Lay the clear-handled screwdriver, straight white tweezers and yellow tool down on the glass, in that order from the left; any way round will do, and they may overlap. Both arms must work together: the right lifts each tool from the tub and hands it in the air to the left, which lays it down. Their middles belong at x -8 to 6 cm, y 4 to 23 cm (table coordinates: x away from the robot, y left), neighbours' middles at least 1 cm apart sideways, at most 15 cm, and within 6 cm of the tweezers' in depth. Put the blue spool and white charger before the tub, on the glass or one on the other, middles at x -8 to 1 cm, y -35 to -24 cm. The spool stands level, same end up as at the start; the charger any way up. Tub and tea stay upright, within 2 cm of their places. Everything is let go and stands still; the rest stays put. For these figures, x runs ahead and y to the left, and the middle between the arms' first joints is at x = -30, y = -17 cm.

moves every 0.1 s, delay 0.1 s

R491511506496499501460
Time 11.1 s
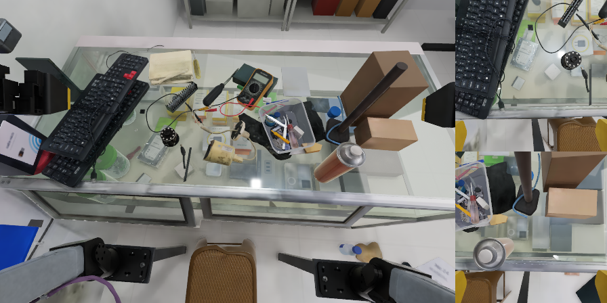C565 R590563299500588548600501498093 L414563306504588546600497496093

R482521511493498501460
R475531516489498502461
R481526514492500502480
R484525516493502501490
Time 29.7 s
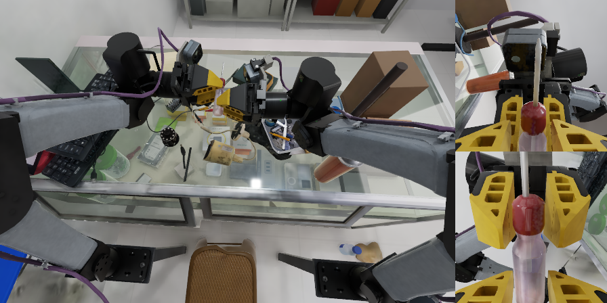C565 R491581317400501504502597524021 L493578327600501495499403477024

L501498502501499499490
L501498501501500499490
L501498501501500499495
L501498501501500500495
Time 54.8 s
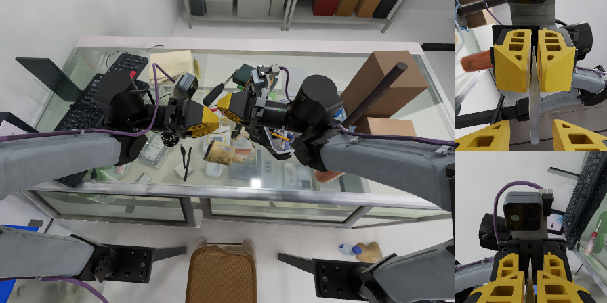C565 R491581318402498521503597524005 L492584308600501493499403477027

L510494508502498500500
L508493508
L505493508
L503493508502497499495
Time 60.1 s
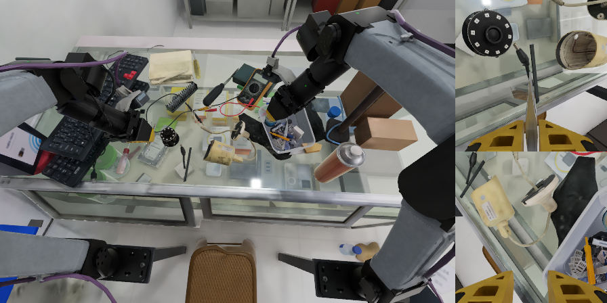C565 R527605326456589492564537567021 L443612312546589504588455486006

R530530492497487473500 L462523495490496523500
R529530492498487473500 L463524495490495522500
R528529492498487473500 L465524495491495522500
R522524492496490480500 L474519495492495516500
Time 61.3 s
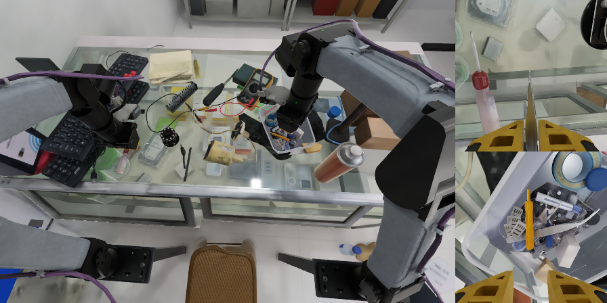C565 R540618326503600495558502582021 L426624312506600501600494492006

R506525492495496491500 L497519493493496505500
R505524492495496492500 L497517493493496504500
R504520493495497493500 L499515494494496503500
R504518492494498494500 L499512493494497502500
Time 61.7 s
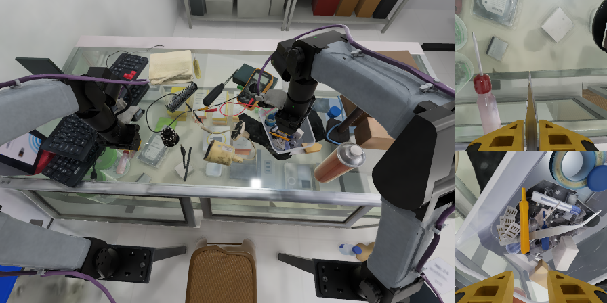C565 R541621327508600497556498583021 L425627312502600500600498493006

R504517491494498495500 L500511492494497502500
R504516491494498496500 L500510492494497501500
R504515491494499496500 L500510492494497501500
R503515490493499496500 L500509493494497501500
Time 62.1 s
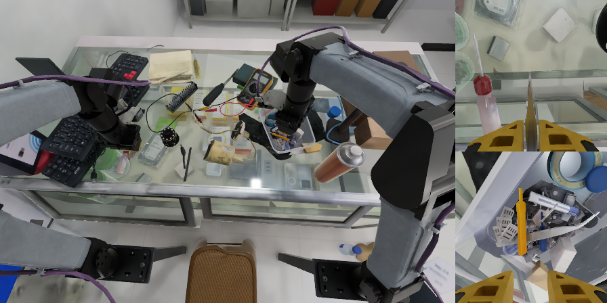C565 R541622327509600497555497583021 L425628312501600500600499494006

R503513491494499497500 L500506494496498501500
R502509492495499498500 L500502495497499500500
R503502493497499498500 L500500496
R502499496 L499499497
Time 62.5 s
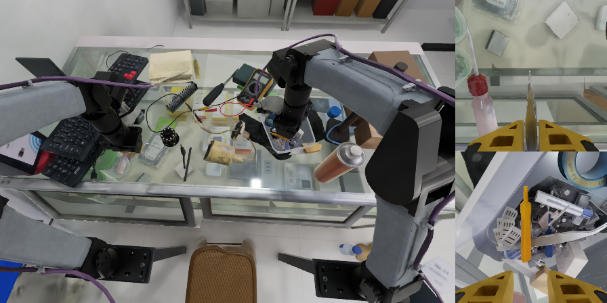C565 R541626326512599493554499584021 L425630311500600497600500496006

R502498496 L499499497
R501499496 L500499497
R501499497 L500499497
R501499498
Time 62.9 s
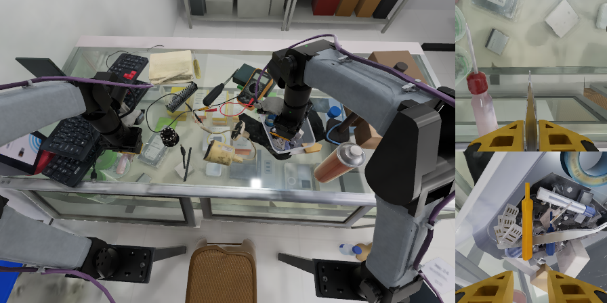C565 R541625325513599493554499584021 L425630311500600496600500496006

hold
hold
hold
hold
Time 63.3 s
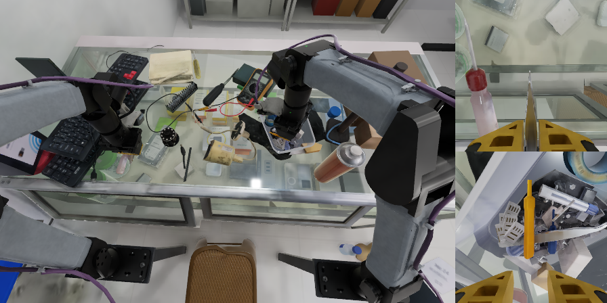C565 R542626324513599492554500584021 L425630310500600495600500496006

hold
R502504499 L500509502
R503508499 L500517502
R503509500 L501523502
R501505506504500502500 L501522504
R500505510505500503500 L501517507504500500500
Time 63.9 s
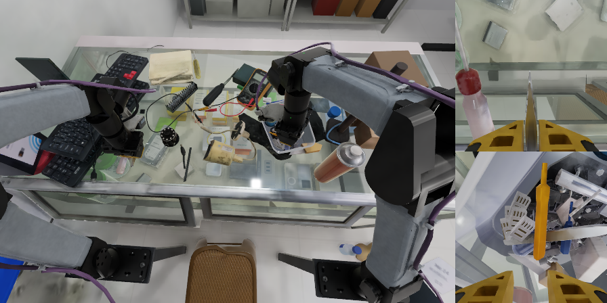C565 R543629321515598487553503584021 L425635308500600491600500496006

R499506511506500503500 L501513509505500500500
R498506512506500503500 L501512508505500500500
R498506512506501503500 L500513507504500500500
R498505512506501503500 L500513507503500500500
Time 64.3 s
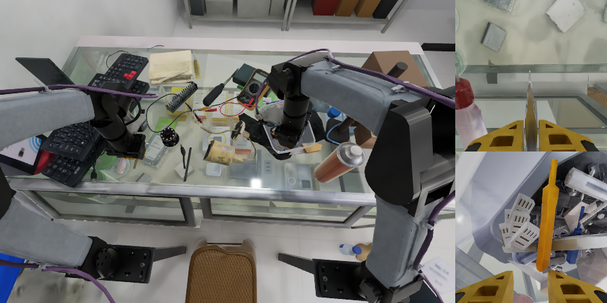C565 R543632320515598487553503585021 L425637309500600493600500496006

R498506511506501503500 L500512507503500500500
R499506509505501502500 L500511506503500500500
R499503508504501502500 L500508506504500500500
R499500509504501502500 L500506505503500500500
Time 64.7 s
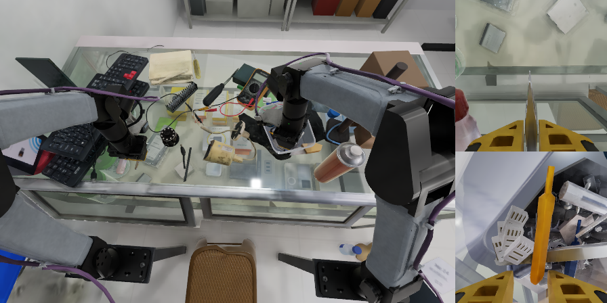C565 R543634321514598489553502585021 L425639309500600492600500496006

R499499508504501502500 L500505506503500500500
R499499508504501502500 L500505505503500500500
R499499508504501502500 L500504505503500500500
R499498508504501502500 L500504505503500500500
